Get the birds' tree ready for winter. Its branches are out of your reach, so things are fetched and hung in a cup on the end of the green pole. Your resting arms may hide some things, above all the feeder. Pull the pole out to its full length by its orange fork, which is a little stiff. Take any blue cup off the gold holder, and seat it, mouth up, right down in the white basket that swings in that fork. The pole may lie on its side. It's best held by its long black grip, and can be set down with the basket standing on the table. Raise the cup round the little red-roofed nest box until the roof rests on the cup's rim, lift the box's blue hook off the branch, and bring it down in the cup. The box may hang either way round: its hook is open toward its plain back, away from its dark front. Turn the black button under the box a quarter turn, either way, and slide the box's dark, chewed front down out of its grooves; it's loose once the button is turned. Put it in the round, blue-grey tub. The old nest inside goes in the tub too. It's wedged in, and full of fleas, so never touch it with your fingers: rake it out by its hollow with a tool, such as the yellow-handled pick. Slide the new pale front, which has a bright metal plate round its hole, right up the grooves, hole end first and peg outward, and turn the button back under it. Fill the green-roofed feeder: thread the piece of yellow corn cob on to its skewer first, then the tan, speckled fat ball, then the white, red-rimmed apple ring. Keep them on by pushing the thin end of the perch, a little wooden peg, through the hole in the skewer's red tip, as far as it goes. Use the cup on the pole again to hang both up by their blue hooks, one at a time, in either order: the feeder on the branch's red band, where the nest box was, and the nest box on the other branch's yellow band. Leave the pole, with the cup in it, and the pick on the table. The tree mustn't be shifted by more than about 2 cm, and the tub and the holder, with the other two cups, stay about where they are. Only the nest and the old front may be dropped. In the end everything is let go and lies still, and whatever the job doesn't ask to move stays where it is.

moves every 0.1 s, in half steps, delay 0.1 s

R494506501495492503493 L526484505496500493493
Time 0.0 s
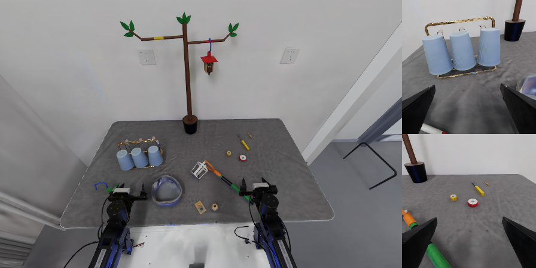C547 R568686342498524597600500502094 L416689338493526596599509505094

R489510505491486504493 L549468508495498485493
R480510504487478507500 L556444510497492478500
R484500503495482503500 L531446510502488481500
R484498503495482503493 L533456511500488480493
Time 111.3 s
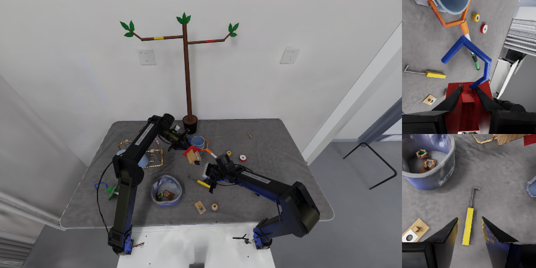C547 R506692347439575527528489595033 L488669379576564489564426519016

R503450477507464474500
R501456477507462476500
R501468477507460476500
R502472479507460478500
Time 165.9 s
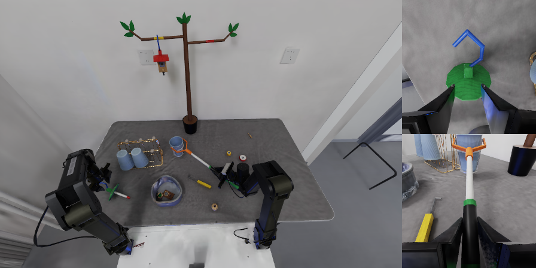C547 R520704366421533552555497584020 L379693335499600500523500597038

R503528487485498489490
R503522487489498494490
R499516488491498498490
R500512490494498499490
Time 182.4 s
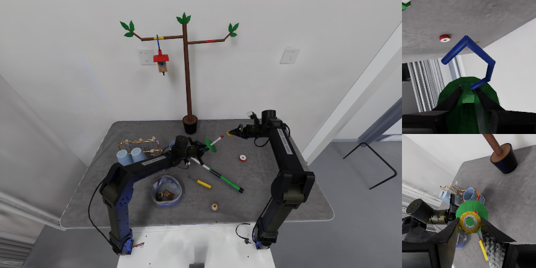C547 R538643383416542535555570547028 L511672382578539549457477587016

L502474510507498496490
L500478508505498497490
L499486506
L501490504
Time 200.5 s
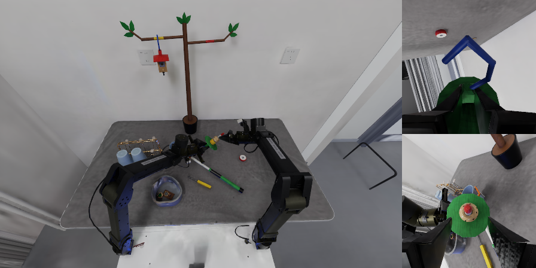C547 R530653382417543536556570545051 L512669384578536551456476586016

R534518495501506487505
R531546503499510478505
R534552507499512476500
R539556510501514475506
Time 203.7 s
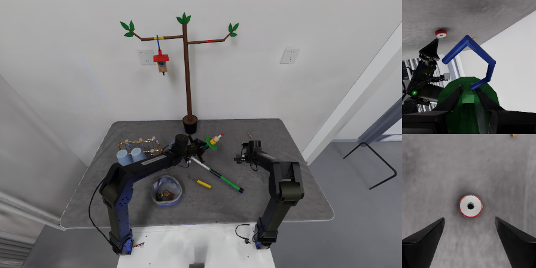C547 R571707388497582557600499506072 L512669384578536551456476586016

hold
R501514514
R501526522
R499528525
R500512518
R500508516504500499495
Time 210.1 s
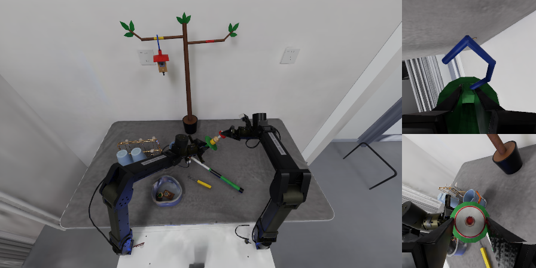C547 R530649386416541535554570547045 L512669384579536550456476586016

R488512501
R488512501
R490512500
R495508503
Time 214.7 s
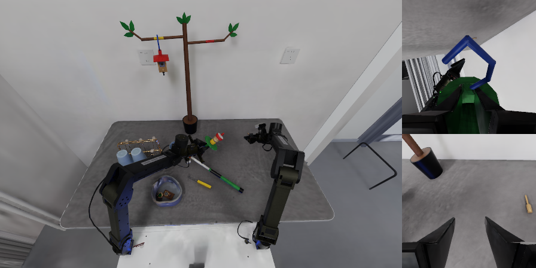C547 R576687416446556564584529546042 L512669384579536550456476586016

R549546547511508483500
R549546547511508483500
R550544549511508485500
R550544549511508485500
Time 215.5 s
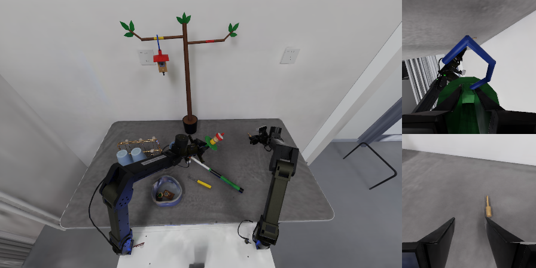C547 R591703431462556574591509541042 L512669384579536550456476586016

R526522523505504493500
R522522518503504493500
R518516515503504495500
R515514511503504495500
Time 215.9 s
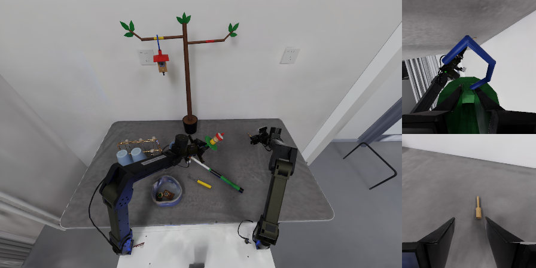C547 R594707434466555576592504539042 L512669384579536550456476586016

R515512511
R515512511503502497500
R515512511
R512512510502502498500
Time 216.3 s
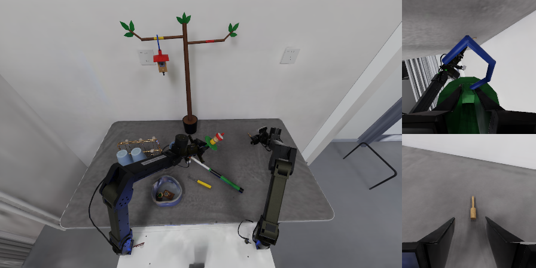C547 R596709436467554577592501538042 L512669384579536550456476586016

R508508507
R505506503
R505504503
R502504502
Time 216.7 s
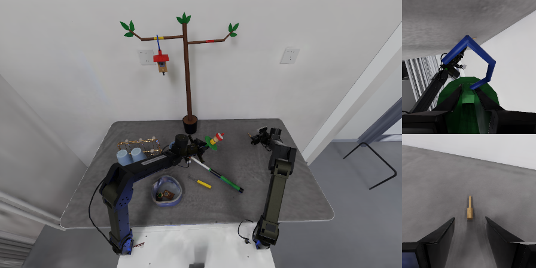C547 R597709437468554578593500538042 L512669384579536550456476586016

R502504502
R502504502
R502504500
hold
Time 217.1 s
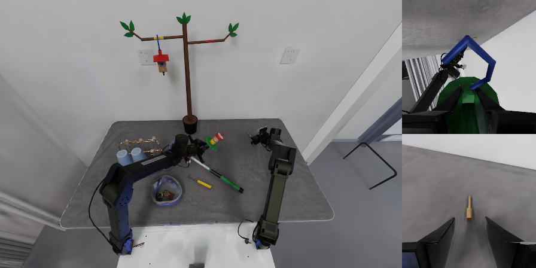C547 R597710437468554578593500538042 L512669384579536550456476586016

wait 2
R496510511500502500493
R492518520500502500493
R489522525500502500493
R484516522
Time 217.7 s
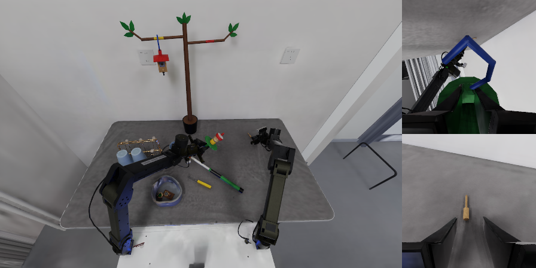C547 R598712439470554578593499537035 L512669384579536550456476586016

R486510519
R492504512
R496506509
R496506511
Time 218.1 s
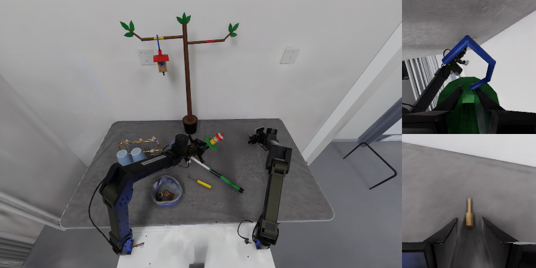C547 R596714442469554578593499537033 L512669384579536550456476586016

R492510512
R490510512
R490510510
R491506506498500500467
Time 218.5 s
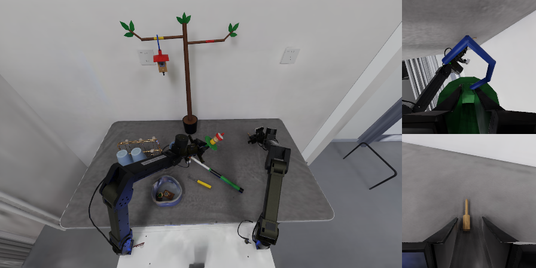C547 R596716445470554579593498536033 L512669384579536550456476586016

R494502501498500500467
R496502501498500500480
R498502500498500502491
R498502498498500502491
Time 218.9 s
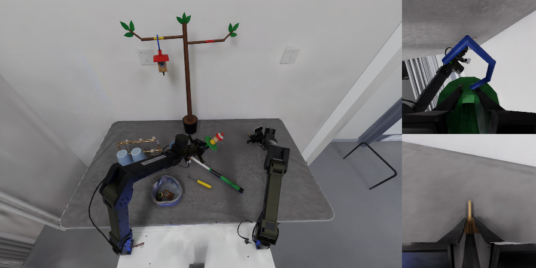C547 R595716445470554579593498537009 L512669384579536550456476586016

R496502499498500502491
hold
hold
hold
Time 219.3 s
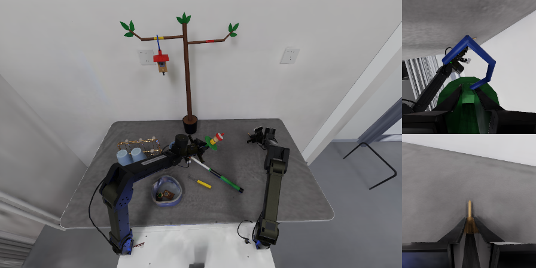C547 R595716445470554578593499536009 L512669384579536550456476586016

hold
R494470493502498498492 L492508483505514505490
R494442489502496498492 L486514466512530510490
R494446493503496497492 L491512469510526508490
R482456475512486491492 L491510467510526508490
R469474452515478486491 L488512464510530510490
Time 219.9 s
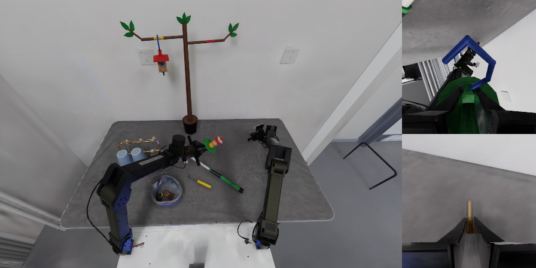C547 R593709443469554578593499538009 L509671380583537543467470590016

R471474459515478486491 L492512463508528508490
R471462461521478485492 L489514461510530508490
R467462452523476483492 L487516458512532510490
R471470461519478486491 L488514464510528508490
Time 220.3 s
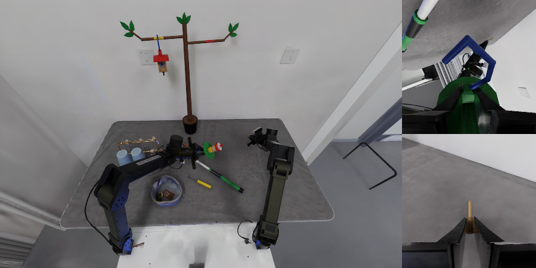C547 R588707433462551577586490549009 L508672374587538530484464592016

R471468461521478485491 L488514462510530508490
R465466450523474483491 L487516458510534510490
R470470457519478486491 L488512464508528508490
R471468459521478485492 L490510463510530508490
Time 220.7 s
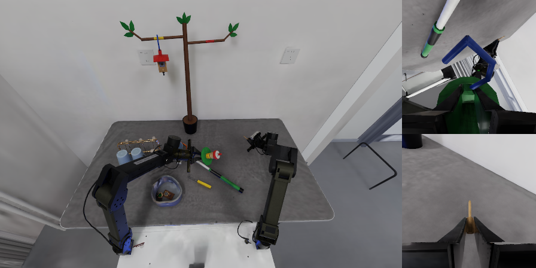C547 R582703424455546576578478559009 L505675368589542517502458591016

R466468448523476483491 L487510458512534508490
R470472457519478486492 L488508464510528506490
R468468458521478485492 L488512462510530506490
R464470448521476483491 L487512458512534508490
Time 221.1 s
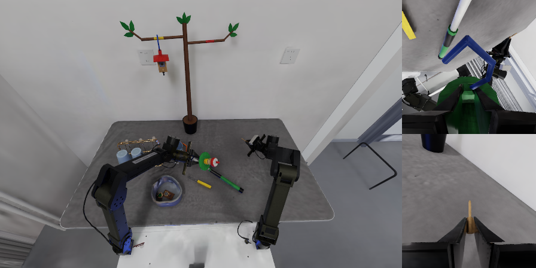C547 R577699416449542575567466566009 L503677363589546505519453586016

R470472455517478486491 L488510464508530507490
R470472455519476486491 L487516460506530507490
R465474444521476483492 L484516456508534508490
R469476453518478488491 L488514462508528507490
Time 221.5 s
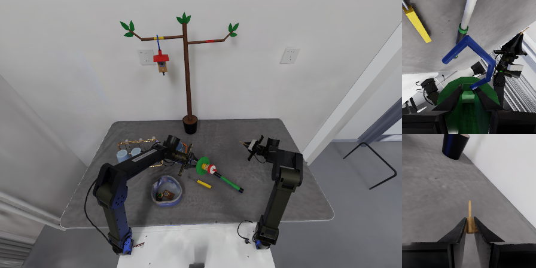C547 R571695406442540571554454570009 L501678357586550493536449578016

R470472455517478486492 L487514460508530507490
R463474445519476484491 L484514456508534507490
R469478452516478488491 L488512462505528505490
R467478450518478488492 L485514458506530507490
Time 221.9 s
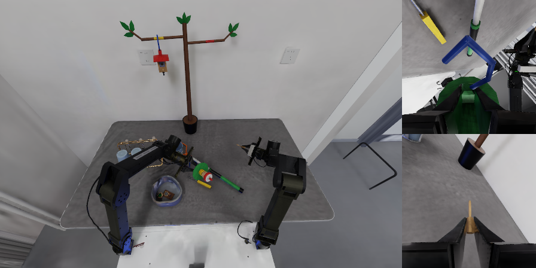C547 R565690397436537567540442571009 L498680352581556482552446567016

R463478443517476486492 L484514456508532508490
R469478452515478486492 L486512462506528507490
R468480450515476486492 L485514460506528507490
R464480440517476486492 L482516457508532508490
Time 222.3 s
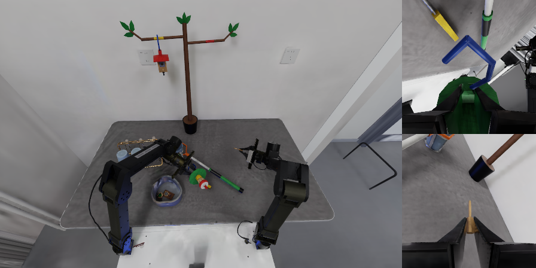C547 R559687389430537561526433570009 L496682347575560473564445554016

R468482448514478489491 L485514460506528509490
R466480448516478488491 L490508474499516506490
R464480440517476486491 L495502487496506501490
R468480450514478489492 L498502490
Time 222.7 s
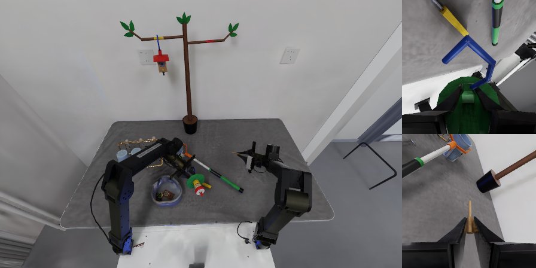C547 R554683379425537555511425565009 L494684343569564466572445542016

R468480448514478489491 L498502490
R464480438517476486491 L500502490
R468482448516478488492 L500502490
R468484446514478489491 L498500492
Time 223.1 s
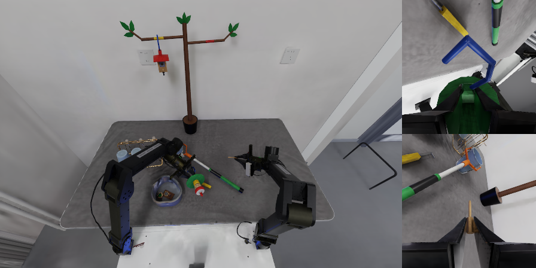C547 R548679370421538548496419558009 L494684342569565466572445542016

R464482438515476486491 L499500494
R470482447514480489491 L501500496
R472484447513478487491
R466482438515476484491
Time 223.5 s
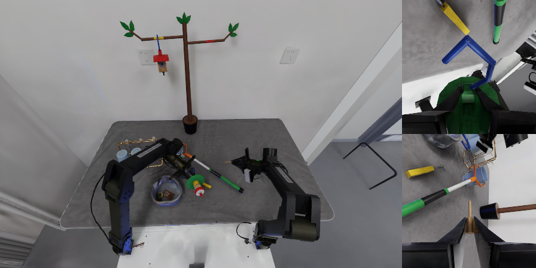C547 R542676361418540541482414549009 L494684342569564465572446543016

R470484447513480487491
R472482449513480487492
R469484441515478484492
R473484451514482489492
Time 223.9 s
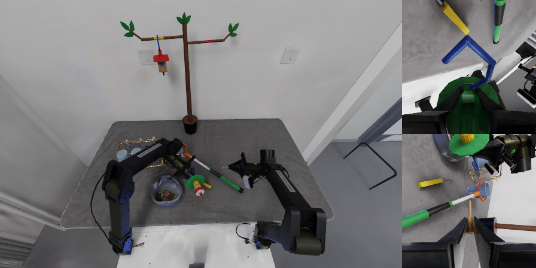C547 R536672351416543532469413537009 L494684342569564465572446543016

R473482451516480488492
R469482441517478484491
R474484448513480487491
R477482450513482487492
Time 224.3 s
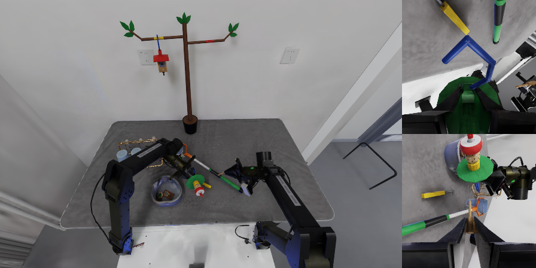C547 R530669341415547525458412523009 L494684342569564465572446543016

R471482443515478484491
R475482450513482487492
R475484450515482486492
R472484447515480486491
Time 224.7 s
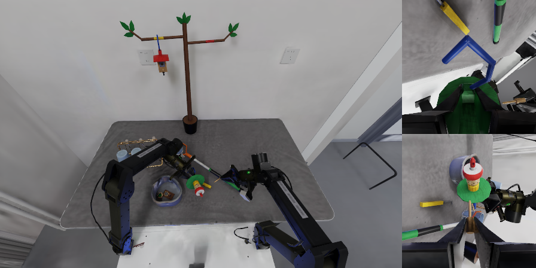C547 R524665332416552518449414509009 L494684342569564465572446543016

R473484453516482488491
R475500469510490492492
R473510481505496495491
R475512489503500497492
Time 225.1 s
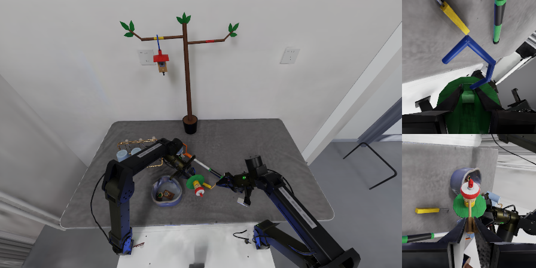C547 R519664324418556513444417496009 L494684342569564465572446543016

R480508494
R487504497504502499492
R489504498
R491506496
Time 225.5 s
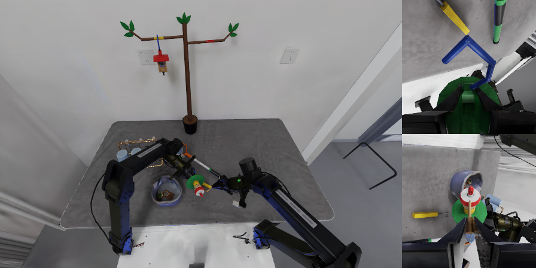C547 R515666323419557512442418495009 L494684342569564465572446543016

R491506496
R491504496
R491504496
R495502497
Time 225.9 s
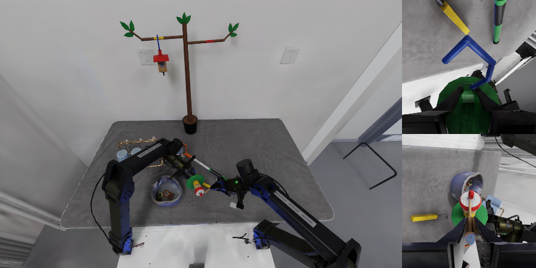C547 R512668322419557512442419495009 L494684342569564465572446543016

hold
R500496502
hold
hold
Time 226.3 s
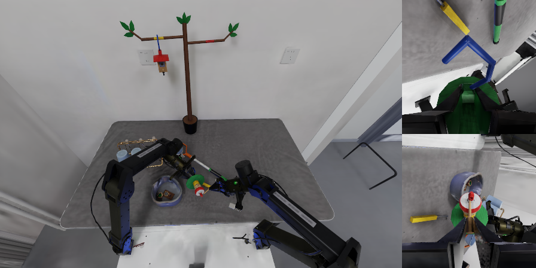C547 R512668322419557513442419495009 L494684342569564465572446543016

hold
hold
hold
hold
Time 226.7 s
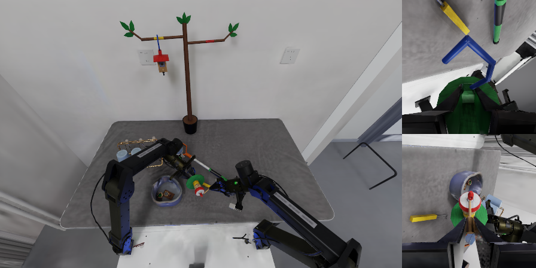C547 R512668322419557514442418495009 L494684342569564465572446543016

R498500498496500499491
R493500497491500498491
R496500499491500498492
hold
hold
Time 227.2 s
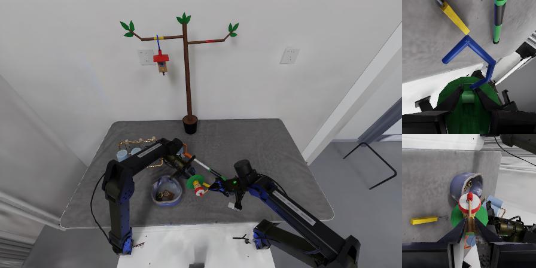C547 R511668321419558512442419497009 L494684342569564465572446543016

hold
hold
hold
hold
